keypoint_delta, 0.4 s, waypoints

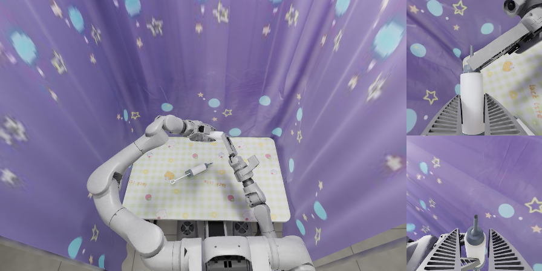R 95 893 688, -41 -34 85, 36 79 49, 55. L 33 903 714, 61 71 36, -13 53 -84, 43. Camera 1255, -2 78 62, 100 3 0

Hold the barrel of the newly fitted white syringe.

R503499501500497498504504502 L500500500506477536494523464
